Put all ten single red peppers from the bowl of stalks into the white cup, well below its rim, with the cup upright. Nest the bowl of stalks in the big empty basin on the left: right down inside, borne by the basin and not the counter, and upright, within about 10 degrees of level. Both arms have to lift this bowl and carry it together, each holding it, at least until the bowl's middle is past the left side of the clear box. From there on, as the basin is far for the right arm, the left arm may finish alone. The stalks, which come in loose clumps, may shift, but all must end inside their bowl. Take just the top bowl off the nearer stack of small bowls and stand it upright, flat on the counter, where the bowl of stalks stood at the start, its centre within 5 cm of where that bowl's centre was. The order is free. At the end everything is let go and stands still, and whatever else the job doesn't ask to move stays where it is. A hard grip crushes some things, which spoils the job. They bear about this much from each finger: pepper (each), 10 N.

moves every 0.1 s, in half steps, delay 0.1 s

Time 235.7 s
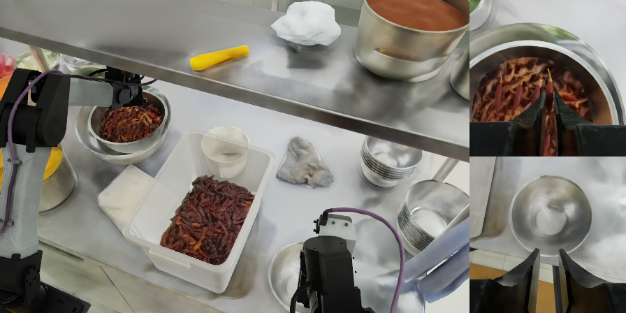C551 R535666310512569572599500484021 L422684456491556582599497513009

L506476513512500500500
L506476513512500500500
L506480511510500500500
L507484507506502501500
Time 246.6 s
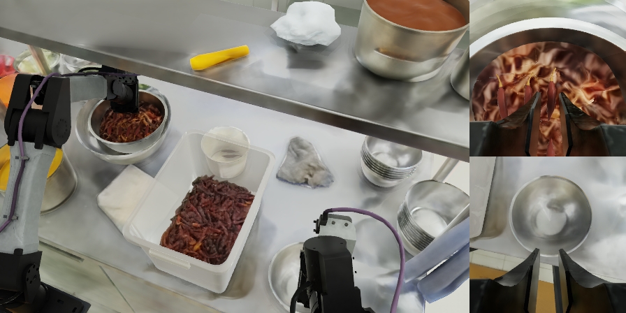C551 R535666310512569572599500484021 L417698456502576565600500497021

L500500500500500500487
L500500500500500500492
hold
hold
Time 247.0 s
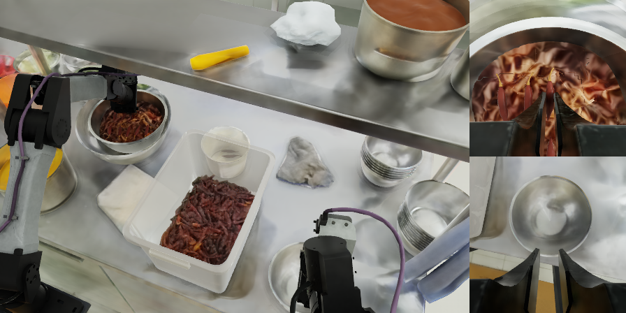C551 R535666310512569572599500484021 L417698456502576565600500497009

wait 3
L504436522520500496500
L508374543538500495500
L506356546550500493500
L506340546558500494500
L506346544556500494500
L506364542550500495500
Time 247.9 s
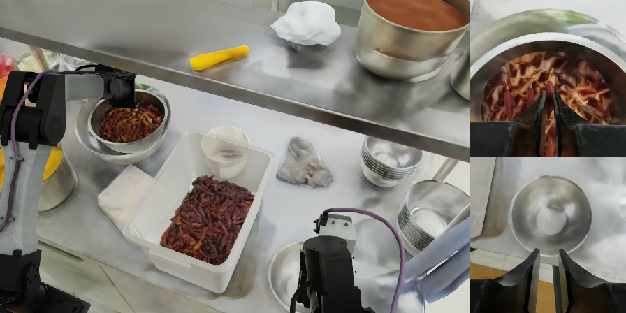C551 R535666310512569572599500484021 L417690458503568573600499497009

L504382532544500496500
L502394520540500497500
L501398516536500498500
L501394518536500498500
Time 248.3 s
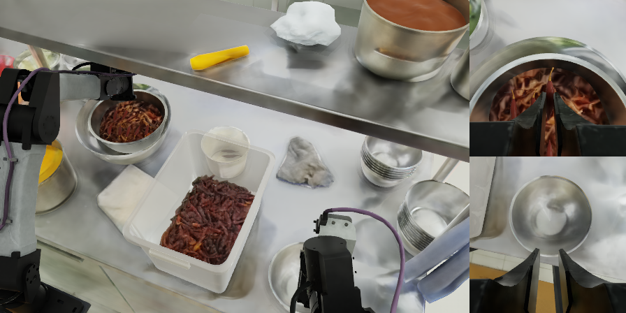C551 R535666310512569572599500484021 L417683460503559581600498498009

L499444508520500498500
L497498494504500501500
L499504492
L499500492
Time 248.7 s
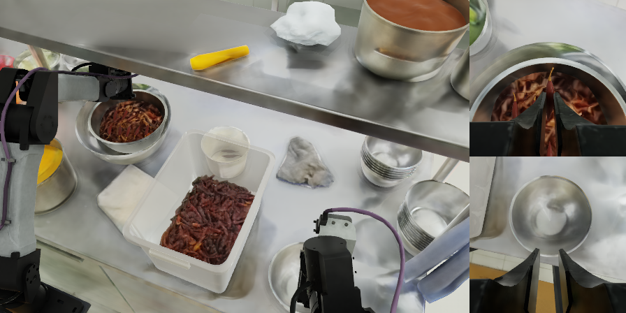C551 R535666310512569572599500484021 L417682461502555583600498498009

L499500492
L499500492
L499498494
L499496494
L500490498
L501482504506502501500
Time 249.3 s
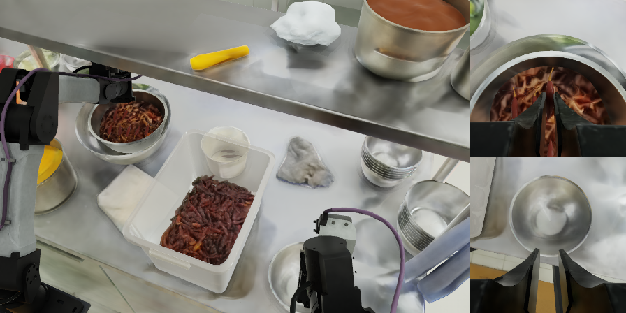C551 R535666310512569572599500484021 L417684459502557582600499498009

L502476510508502501500
L502474510508502501500
L501478506
L501482504
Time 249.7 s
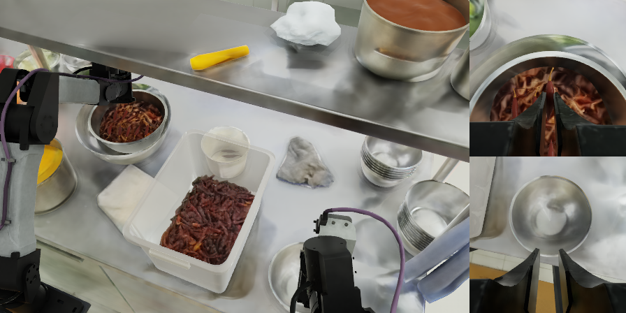C551 R535666310512569572599500484021 L417684459502556583600499498009

L500484502
L502484502
L502484502
L500486502
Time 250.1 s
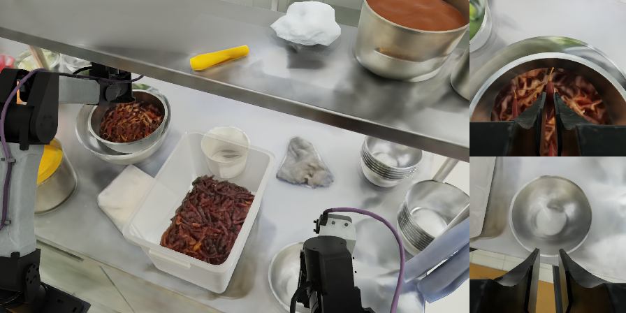C551 R535666310512569572599500484021 L417683460502555583600499498009

L502492502
hold
hold
hold
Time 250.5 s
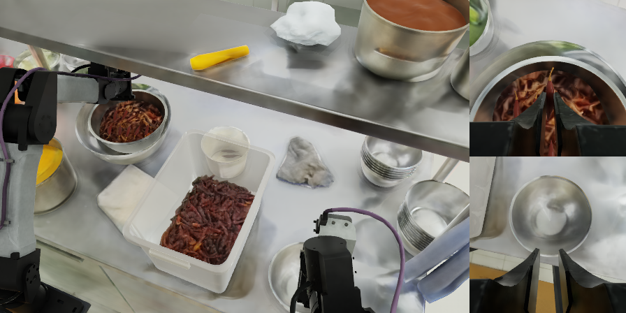C551 R535666310512569572599500484021 L417681460503554584600499497009

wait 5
L522478520510512500500
L542454541521526502500
L588450547530554511500
L631454549536582518500
L667488527531604525500
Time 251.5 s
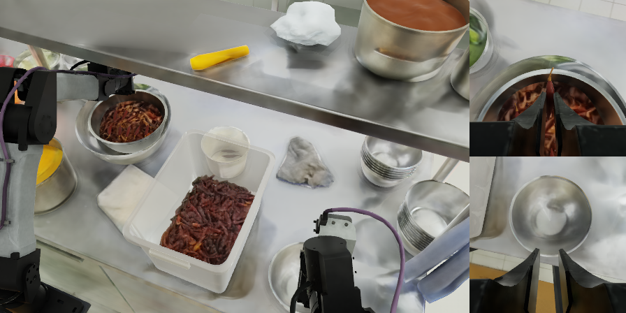C551 R535666310512569572599500484021 L423673465514545588598505482008

L686528503524614530500
L681554479516614530500
L673560467511610528500
L659558449504602524500
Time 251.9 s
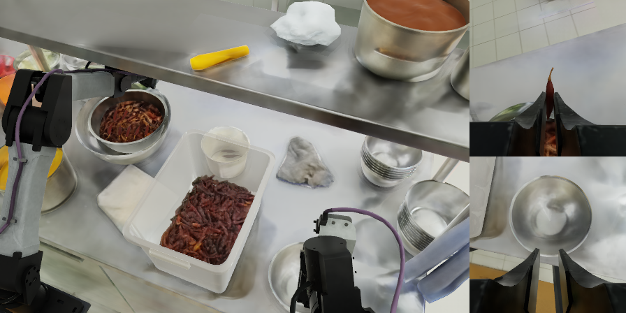C551 R535666310512569572599500484021 L446670468548538579579521442008

L651556434498596521500
L635566406481586518500
L624578388466578516500
L613588364454572516500
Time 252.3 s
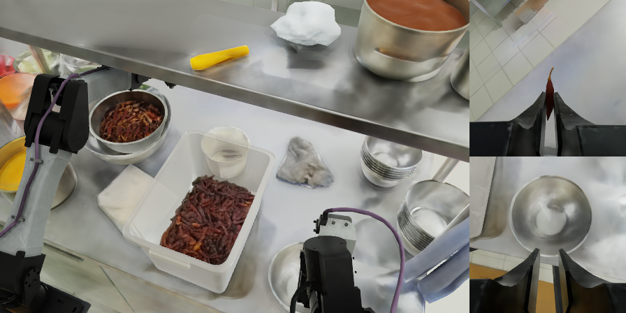C551 R535666310512569572599500484021 L471667461575540552542532415008

L605590349448566516500
L607594326444562516500
L611596315442558519500
L586622338448542526500
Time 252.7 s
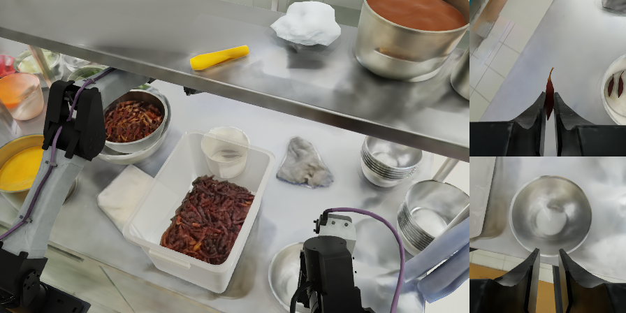C551 R535666310512569572599500484021 L486668446582550527517524404008

L557648366455528533500
L514672400463512541500
L484680434472500546500
L469664455480496544500
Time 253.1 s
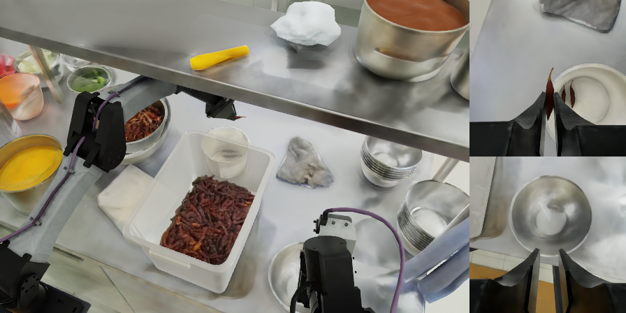C551 R535666310512569572599500484021 L500680429578562507500512401008

L467644463485496541500
L465622464482498534506
L471608454478500526506
L492522477489502504505
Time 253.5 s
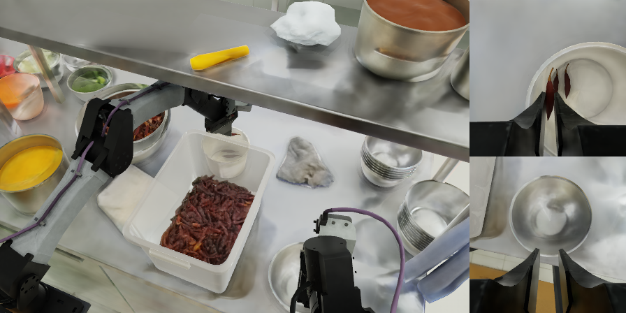C551 R535666310512569572599500484021 L496695427567574508501510401013

L507440503499504482500
L504390513500508465500
L508340519501512449500
L468342557507500448508
